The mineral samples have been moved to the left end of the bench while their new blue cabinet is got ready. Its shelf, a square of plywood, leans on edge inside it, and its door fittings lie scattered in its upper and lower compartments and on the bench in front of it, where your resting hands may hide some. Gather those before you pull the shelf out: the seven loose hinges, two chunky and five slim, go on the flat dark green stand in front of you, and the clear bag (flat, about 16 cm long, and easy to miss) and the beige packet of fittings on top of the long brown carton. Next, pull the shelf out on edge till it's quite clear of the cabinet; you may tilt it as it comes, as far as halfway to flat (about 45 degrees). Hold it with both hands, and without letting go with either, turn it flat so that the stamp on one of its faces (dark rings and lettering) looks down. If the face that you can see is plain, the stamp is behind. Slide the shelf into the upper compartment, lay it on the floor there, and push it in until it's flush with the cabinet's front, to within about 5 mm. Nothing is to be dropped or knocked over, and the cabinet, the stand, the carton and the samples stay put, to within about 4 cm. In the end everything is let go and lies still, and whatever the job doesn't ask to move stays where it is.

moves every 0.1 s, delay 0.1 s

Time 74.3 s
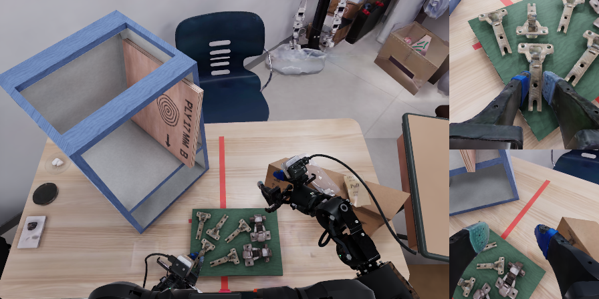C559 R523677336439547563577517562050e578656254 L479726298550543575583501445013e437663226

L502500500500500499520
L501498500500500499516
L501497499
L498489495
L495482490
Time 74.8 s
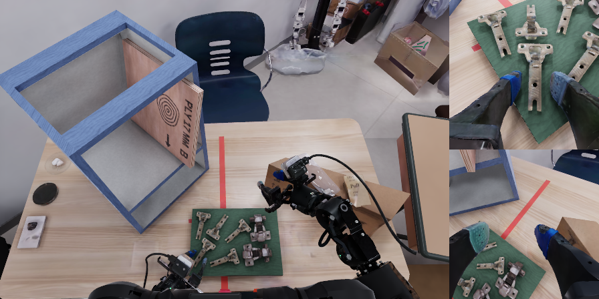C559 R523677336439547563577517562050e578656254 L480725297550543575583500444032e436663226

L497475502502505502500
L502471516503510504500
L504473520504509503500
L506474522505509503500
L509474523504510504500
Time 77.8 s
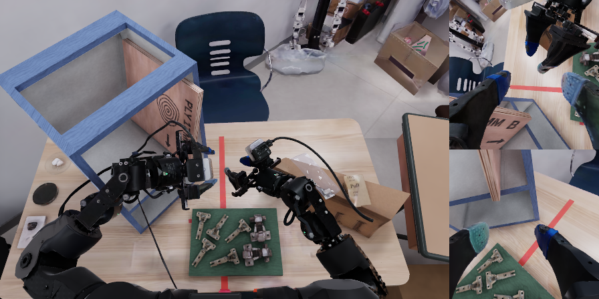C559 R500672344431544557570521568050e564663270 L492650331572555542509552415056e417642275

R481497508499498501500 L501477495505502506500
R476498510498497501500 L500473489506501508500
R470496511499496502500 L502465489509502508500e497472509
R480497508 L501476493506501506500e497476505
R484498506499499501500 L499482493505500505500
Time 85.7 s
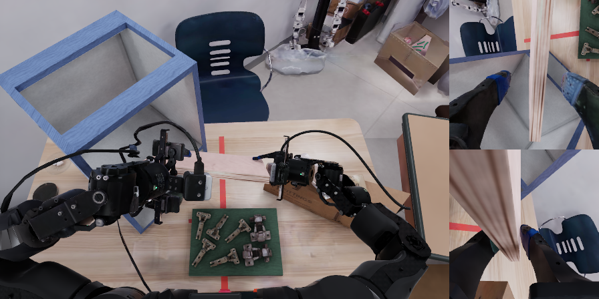C559 R514678347415536538509439579017e578643280 L480635319536575555491562422056e412613274

L506511507
L508513505
L506507502499499499500
L504505503
L504505504
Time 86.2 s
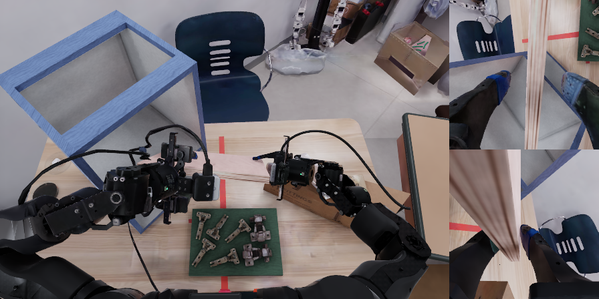C559 R514678348415536538509439579017e578643280 L482639321535575556492562422056e413615277

L504507504
L505507504
L505507504
L504505504
L503502502499500499460e503507505
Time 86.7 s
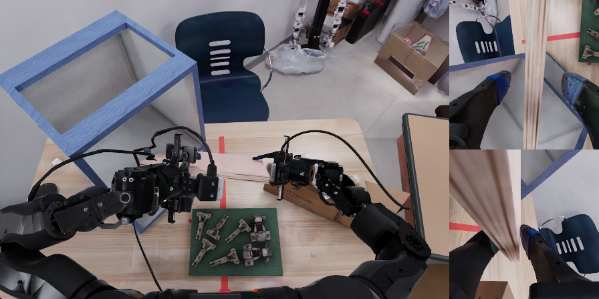C559 R514678348415536538509439579017e578643280 L483642323535576556491562422056e414616279

L502500501500500499460e502507504
L501498502500500499460
L501500501500500500476
L501501500499500500485
L501500500500500500484
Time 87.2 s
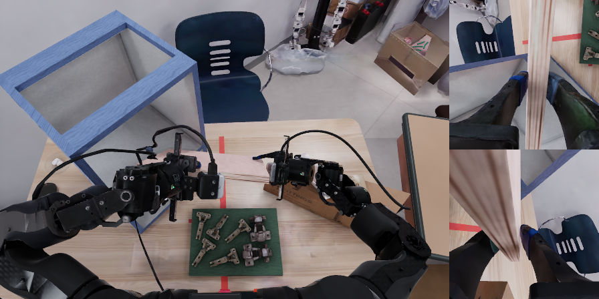C559 R514677348415536538509439579017e578643280 L483642323535575556492562422016e415617280

L501500500500500500485
hold
R507495496499501500490 L507496498499501500490
R514491491498502500490 L513490496498502499490
R524487489497503499490 L519487494497504498490
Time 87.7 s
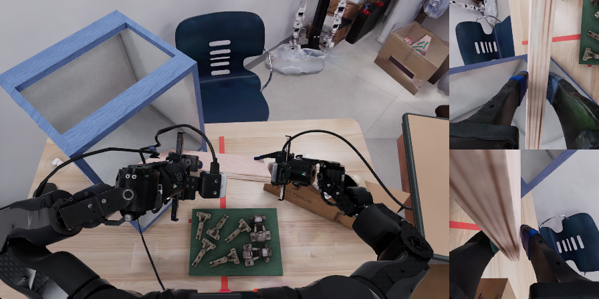C559 R516677347416538538509440580017e580642279 L485642323535576555492561421016e416617281

R527484489498504498490 L521485495498504497490
R532483492500504495490 L522489496500504495490
R534485494500504493490 L522494497501504492490
R527489497501503493490 L517498499501503493490
R528491502504503489490 L514507500504502490490
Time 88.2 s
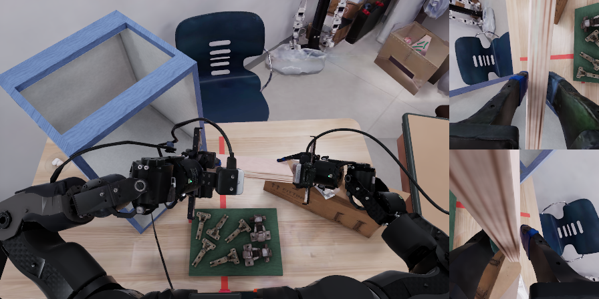C559 R531671342421546541509442581017e587634271 L495638322545574550493559419016e420616286

R530492506507502485490 L513517501506502485490
R526495508508501483490 L509526499507502483490
R518498509508500483490e502489500 L504530498507501483490
R512498509509500484490e502490501 L501532498508500484490e486537469
R509499508510499484490 L500533497508500484490e489535468
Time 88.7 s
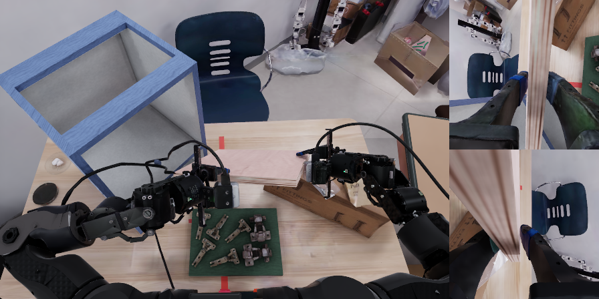C559 R543669346436558550494431573017e589629269 L500649323562553557508569428016e416629280

R504500507509498484490 L499535496508499484490
R501499507510498484490 L498535496508499484490
R497499506510497484490 L497536496508498484490
R494499505510496484490 L497536495508498484490e505529476
R496499504507498490490 L497522498506498491490e506524481
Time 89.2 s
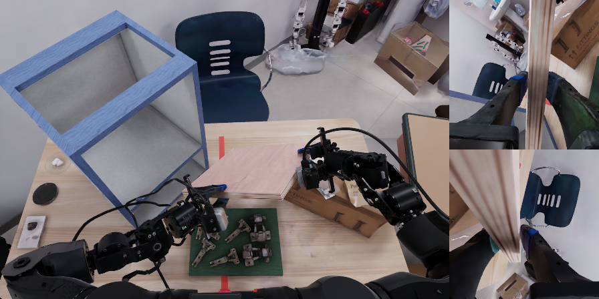C559 R544670349451566557471426560017e589628269 L499667323571524566531574440016e414642267

R493499502507498490490 L496522497506498491490
R489496503511497487490 L495526496509497487490
R492498502508497490490 L497519496507498490490
R489500497507498491490 L494521495506497492490e512520482
R484499494511498488490 L491526492509498489490e518526477
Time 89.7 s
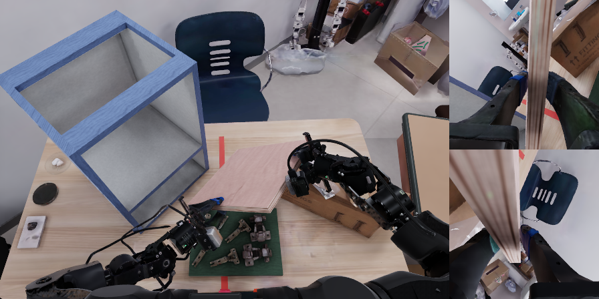C559 R541670348460567562455426551017e589628269 L498678321571503570547573449016e418653260

R485501494509497490490 L493522491507498491490
R483502487509499493490 L487520489508500495490
R478499481513501494490 L480519487511501496490
R478501479512500496490 L482516486511501497490e513512481
R483502476511502501490 L481510486510503502490e507506481
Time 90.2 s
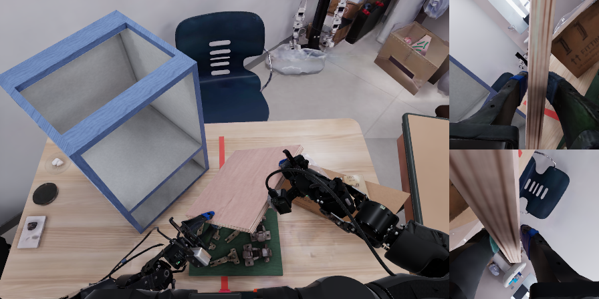C559 R533672341468562571446426540017e589629268 L491689315570484570557572460016e424660252

R482501472513504505490 L476504486512504506490
R483500475512503505490 L478501488511504506490
R485501475512503507490 L479497490511504508490
R485503472514504511490e498517488 L476495490513505512490e490490490
R485505472515505513490e495524486 L475491490514506514490e488487487
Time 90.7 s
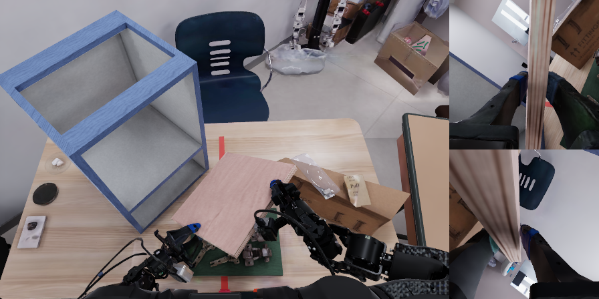C559 R527674328468546583456415530017e590632264 L482692308576481562546583469016e423659247

R486506475514505515490 L476490491514505514490
R487507479513504515490 L479488492513504515490
R489507481512503515490 L482488493512503514490
R493503488509502510490e492520485 L489491495509502509490e495491489
R494503491508502508490e491519483 L491492496508501508490
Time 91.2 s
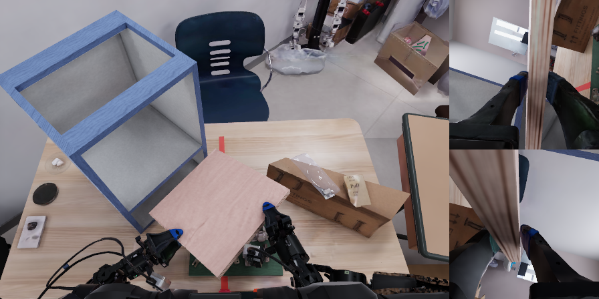C559 R521679318466522591479404516017e586643259 L472688303584490554523596483016e417652242

R493502493509502509490 L490490497509501509490
R493502493509501509490 L491489497508502509490
R495499495507501507490 L494491498507501506490
R496499495506501506490 L495493498506501505490e501498490
R496500495506501506490e491512489 L496493498506501505490
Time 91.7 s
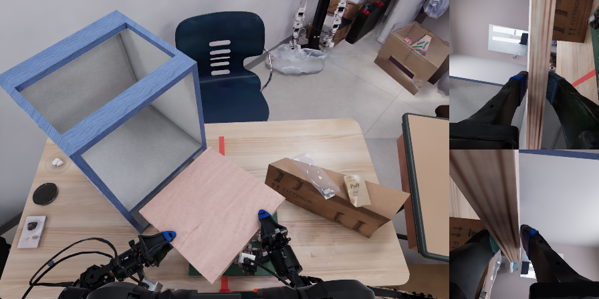C559 R518682315465510593492401507017e583650254 L468686301585496552510599491016e415648238

R496500495506502507490e490513488 L495492498506501506490
R495500496507501507490 L495492498506501506490
R496499497507501506490 L496492499506501505490e503499489
R498497497505501504490 L498494500504501503490e504502491
R500495498503501502490 L499496500503501501490
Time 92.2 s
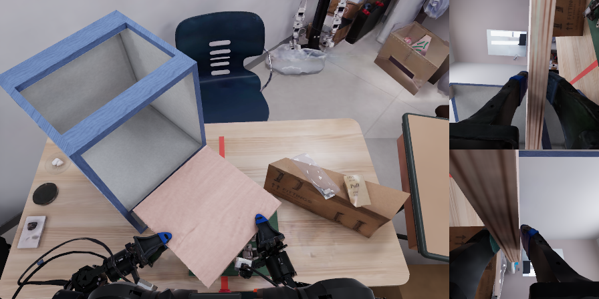C559 R516685313465501594501400501017e579654251 L466684300585501552500600497016e416646234

R500494499502501501490 L500496500
R500494499503501501490 L500496500
R499494499503501501490 L500496500
R500494499503501501490 L500496501
R500496499 L501498500
R500497499
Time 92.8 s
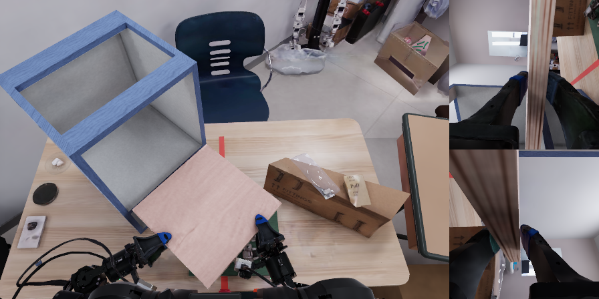C559 R516684313465499594501400500017e579655251 L466684300586501552500600499016e416647233

R500497500
R499498500
hold
hold
hold
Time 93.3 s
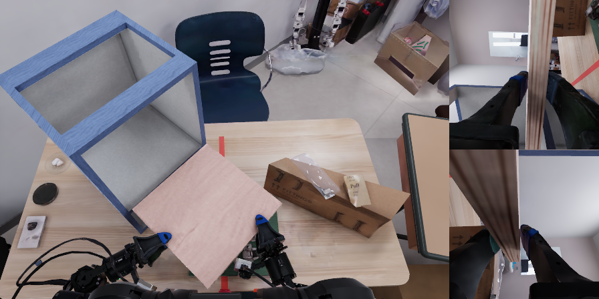C559 R517684313466499594502400499017e578655251 L466683300586500551500600499016e416647233

hold
R497500503 L497501502
R494501506500499501490 L495502504500499500490
R490502509 L492502506
R488503510 L490503508500499501490e509512495
R486504512 L488503510e512516496
R485503514 L486503512
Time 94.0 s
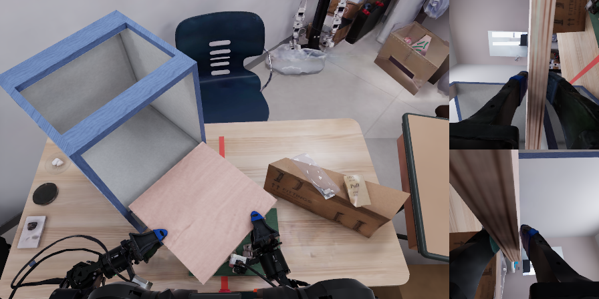C559 R513684316466498594503400499017e576658252 L462684302586501551499600499016e417649234

R484504515 L485504514
R484504515 L485505514
R484505514 L486505514e509515509
R484506514 L486506513e510515509
R486505513 L487505512
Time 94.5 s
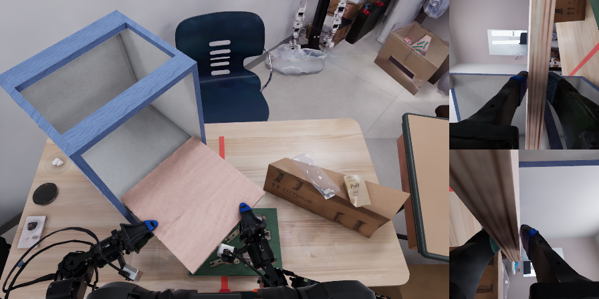C559 R506686322466498594504400499017e570663256 L455686308586501551499600500016e420654238

R487504511 L488505512
R489505509 L491506509
R490507507 L493506507
R493505504 L496504504
R496502502 L499502503
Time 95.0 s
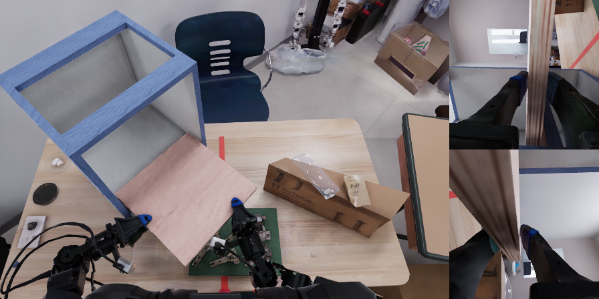C559 R502688326466498594504400499017e565666258 L451688312586501551499600500016e422658242

R497501501 L500500502500499499536
R497501501 L500499501500499499537
R491500506 L500500501500498499529
R486499511 L499502501500498500510
R480499515 L498502499
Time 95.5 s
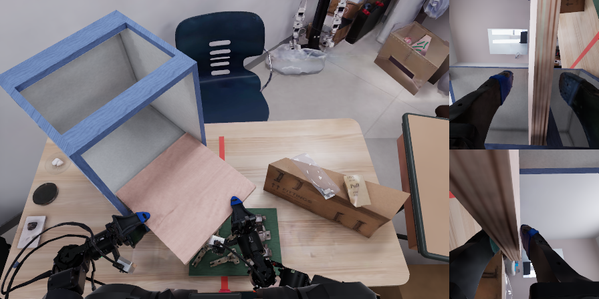C559 R501689328467498594503400499017e563666259 L451688312586501551499600501051e422658243

R477499516 L496501497
R473499519500497500490 L496501496
R471499522500497501490 L495500496
R469499524 L495500495
R468500525 L495501495
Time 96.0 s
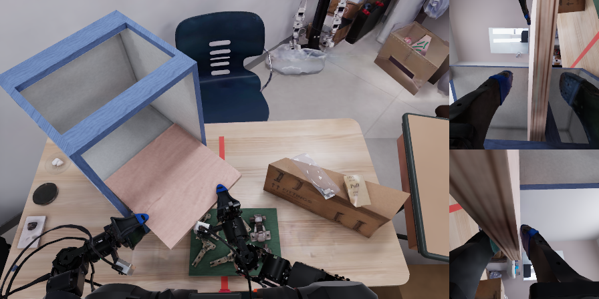C559 R490689337467498594503400499017e553669265 L450688311586500552499600501051e422658242

R478499515 L496501497
R480500513 L496500497
R477500517 L495500496
R473499520 L495500494
R475500517 L495501495
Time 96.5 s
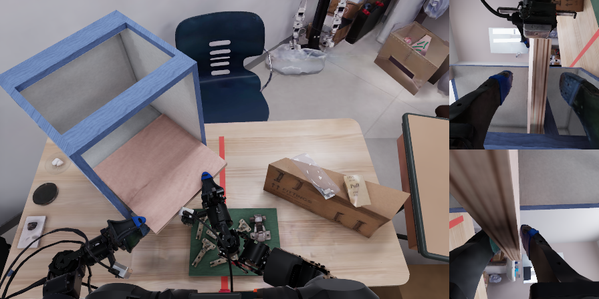C559 R480689346467498594504400499017e542669272 L448688309585500552499600501051e421657241

R479500514 L496499494
R481500512 L497497494
R485500509 L497497493
R487500507 L498496493
R491500503 L498496493
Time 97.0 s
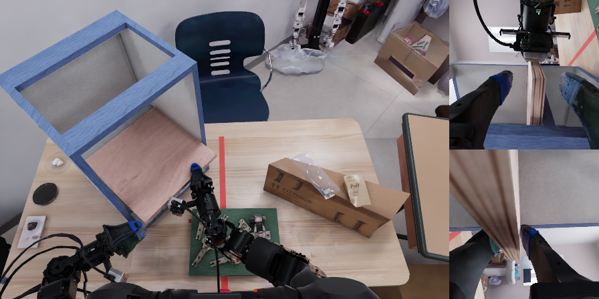C559 R473689353467498594503400499017e532668276 L446687306585501553499600500051e421655239

R493500501 L499496493
R494500499500497500536 L498495494
R494499499500497499536 L498495493
R494502499499498498528 L498496493
R496508498497498498509 L498496493
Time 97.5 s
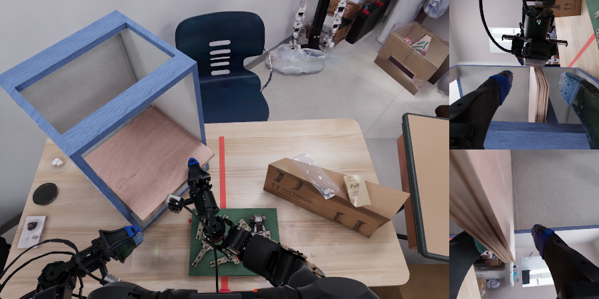C559 R472686354466494594505400496047e532667277 L446685302585501552499600500051e420653236

R501509484497496497500 L500496496
R506508470497494497500 L501495497
R507510475497496498500 L501497499
R501510480496492497500 L501497499e503502496
R496507479495486497500 L502496499e504502495
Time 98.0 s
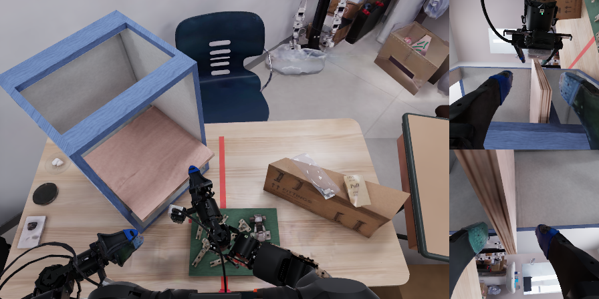C559 R472687346459497591504400498052e538669274 L446684300585501552499600500051e419651233

R497507477495483496500 L503495498
R498508477495484496500 L503497498
R498506484496489497500 L501498499
R499507487497491497500 L501498499
R498507487497491497500 L501498499
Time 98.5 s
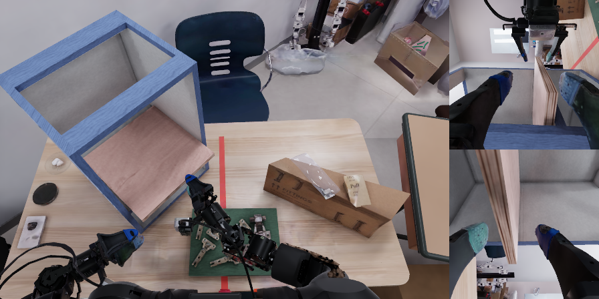C559 R470686338439502579501400503052e548668274 L447682300585500552499600501051e420651232

R500508488496492497500e509501493 L501498499
R500506489497492498500e507501492 L501498499
R502506493498496498500
R503509493497496497500 L500499499
R501507491497494498500 L500498499
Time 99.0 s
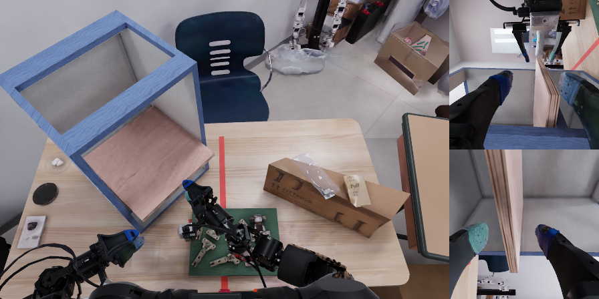C559 R468687334430505571499400506052e551668273 L448681299585500552499600501051e420650230

R501507490497494497500 L501498499
R501507492497496497500 L501498500e503503497
R501506495482499513540 Le504504498
R502506497467502528540
R504505499462505534528
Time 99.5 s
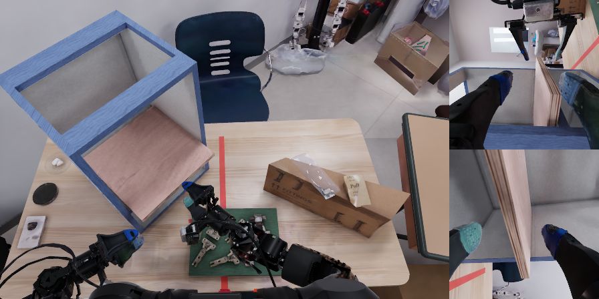C559 R468687332425509565510403524075e552668272 L447681299585501553499600500051e420651230

R501506496461504535510
R501507496461504534500e488509478
R501507497461504533500e486508478
R502507497460504534500
R502506497461504535500
